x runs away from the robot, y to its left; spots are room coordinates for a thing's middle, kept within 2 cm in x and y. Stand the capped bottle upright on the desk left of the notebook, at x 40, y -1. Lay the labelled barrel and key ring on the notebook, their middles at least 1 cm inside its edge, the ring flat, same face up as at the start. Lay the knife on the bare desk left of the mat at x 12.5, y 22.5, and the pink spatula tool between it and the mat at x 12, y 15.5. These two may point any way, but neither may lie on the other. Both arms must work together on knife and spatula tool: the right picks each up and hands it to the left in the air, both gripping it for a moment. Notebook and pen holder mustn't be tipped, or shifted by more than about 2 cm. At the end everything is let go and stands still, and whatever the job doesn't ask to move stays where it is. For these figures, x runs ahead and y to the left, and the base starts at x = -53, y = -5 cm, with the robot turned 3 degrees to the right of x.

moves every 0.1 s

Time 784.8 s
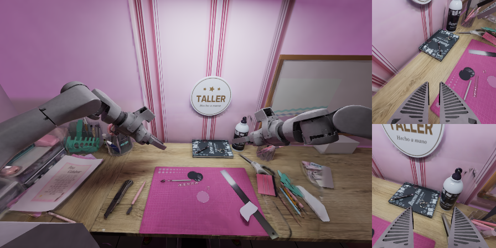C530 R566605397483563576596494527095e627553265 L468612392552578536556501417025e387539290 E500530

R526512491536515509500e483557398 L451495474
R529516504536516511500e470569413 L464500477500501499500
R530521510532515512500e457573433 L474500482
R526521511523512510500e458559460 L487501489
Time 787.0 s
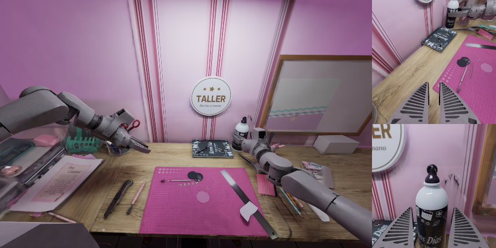C530 R576617430496520598600500504095e599588262 L454611385553577536555501416025e380534277 E500530

R499498507
hold
R499502500
hold
hold
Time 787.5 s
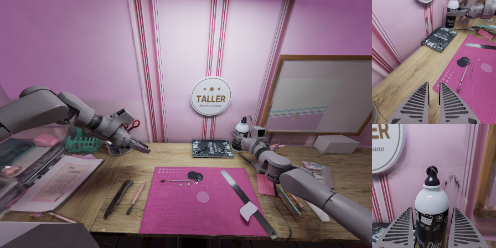C530 R576616431496520598600500504095e598588264 L454611385553577536555501416025e380534277 E500530

hold
hold
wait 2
R500500499500499500460
R500500499500499500460
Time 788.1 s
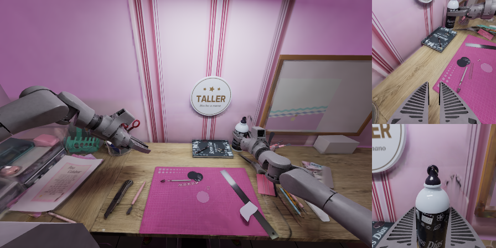C530 R575617431495520598600500505077e598588264 L454611385553577536555501416025e380534277 E500530

R502500500500500500460
R502500500500501500460
R502500500500500500460
hold
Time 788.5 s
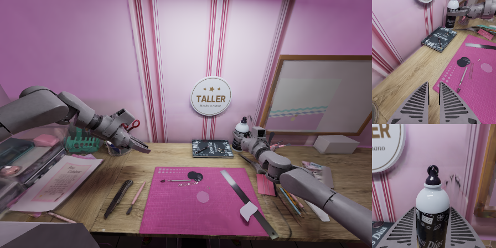C530 R576617431495520598600499505076e599587264 L454611385553577536555501416025e380534277 E500530

R500487499
R500474499
R481465496
R462467491500498500490
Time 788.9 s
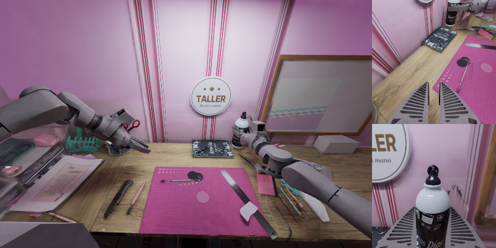C530 R571608429495521598600499505076e601586264 L454611385553577536555501416025e380534277 E500530

R443478491500494501490
R434489494500492501490
R431494496500491500490
R432492497501490500490
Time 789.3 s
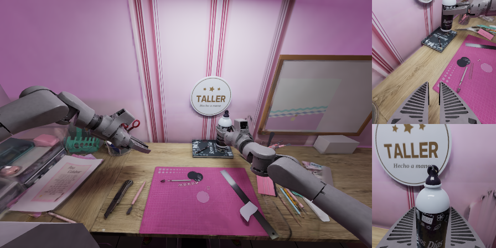C530 R546606427484522596599499516076e596588267 L454611385553577536555501416025e380534277 E500530

R432493497502490501490e474510509
R431494497502490501490e471511510
R429498495500490501490
R430496496500490501490
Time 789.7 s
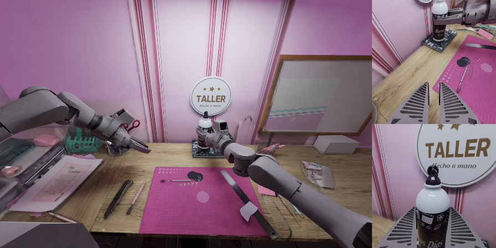C530 R519606425471522593595500530076e587591271 L454611385553577536555501416025e380534277 E500530

R432494498501490500490
R432494498501490500490
R438493498501491501490e471503514
R444493498501492501490e471502511
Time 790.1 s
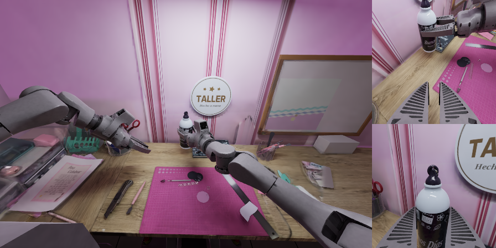C530 R496606424460521589591499541076e578592277 L454611385553577536555501416025e380534277 E500530

R456497497501494501490
R467496498501496501490
R483494501
R492493501
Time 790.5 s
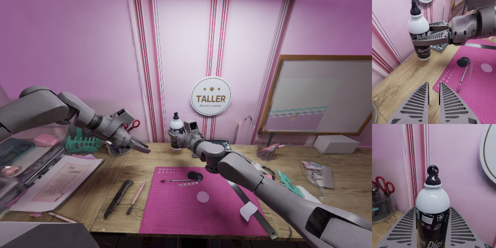C530 R484607423455522587589500546076e572592279 L454611385553577536555501416025e380534277 E500530

R497494501
R497494500
R498495500
R498496500
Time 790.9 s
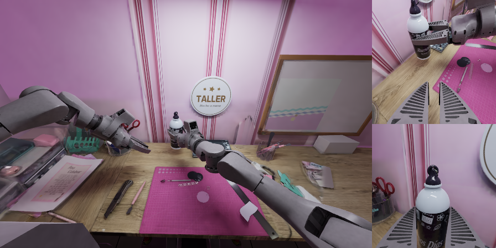C530 R483606423455521587589500546076e571592279 L454611385553577536555501416025e380534277 E500530

R498497500
R499498500
hold
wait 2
R500507500
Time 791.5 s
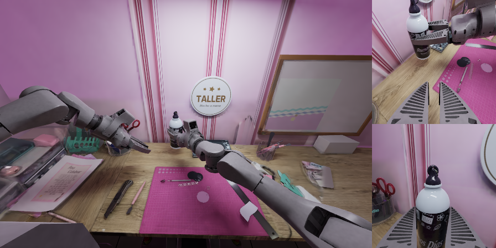C530 R483606423455520587589500546076e571592279 L454611385553577536555501416025e380534277 E500530

R500515500
R501522499
R501523498
R500519498
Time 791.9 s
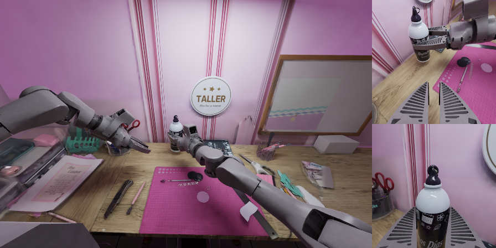C530 R483611423455520587589499546076e570593278 L454611385553577536555501416025e380534277 E500530

R500515499
R500511499
R501510499
R500507498
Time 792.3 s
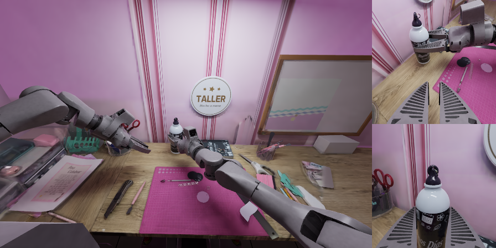C530 R483615423455520587589500546076e570593278 L454611385553577536555501416025e380534277 E500530

R500505498
R500503498
R501503499
R501503499
R501502499
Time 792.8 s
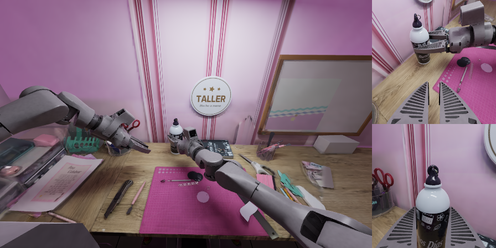C530 R483615423455520587589500546076e569593278 L454611385553577536555501416025e380534277 E500530

hold
hold
hold
hold
R500500500500500499529
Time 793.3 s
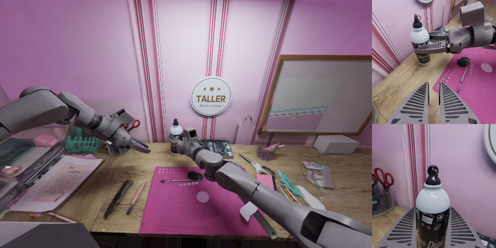C530 R483616423455520587589500546077e570593277 L454611385553577536555501416025e380534277 E500530

R500500500500500499529
R505497492500500500527
R509494485500500500506
R517493473
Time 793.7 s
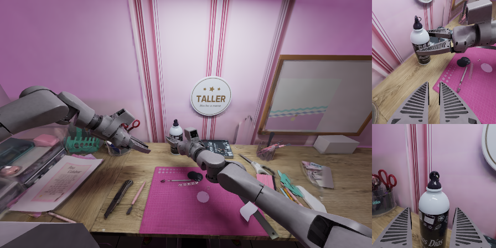C530 R484613419454520587588499547104e573594274 L454611385553577536555501416025e380534277 E500530

R522491465
R522493463
R521494464
R516496472
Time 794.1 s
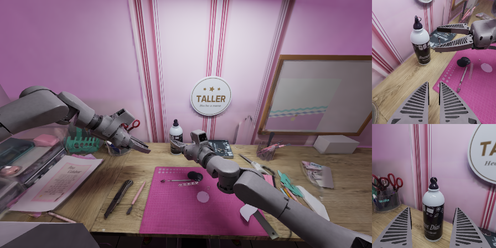C530 R491608407454519587588500547104e583594265 L454611385553577536555501416025e380534277 E500530

R512499479
R508501489
R504502496
R502502500
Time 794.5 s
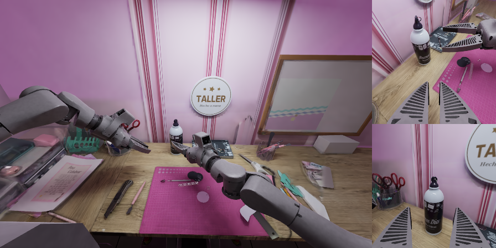C530 R494608401454520587588499547104e587594261 L454611385553577536555501416025e380534277 E500530

R502501500
R502501500
R502501500
hold
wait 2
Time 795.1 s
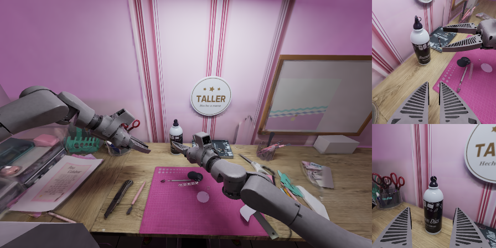C530 R494608401454520587588500547104e587594261 L454611385553577536555501416025e380534277 E500530

hold
hold
hold
hold
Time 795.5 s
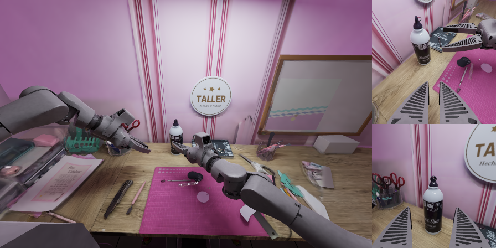C530 R494608401454520587588500547104e587594261 L454611385553577536555501416025e380534277 E500530

hold
hold
hold
hold
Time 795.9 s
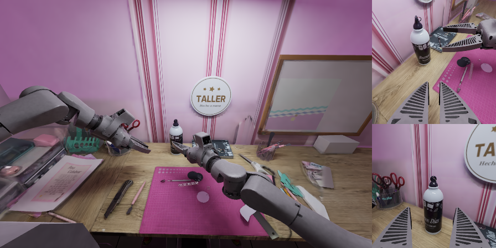C530 R494608401454520587588500547104e587594261 L454611385553577536555501416025e380534277 E500530

done
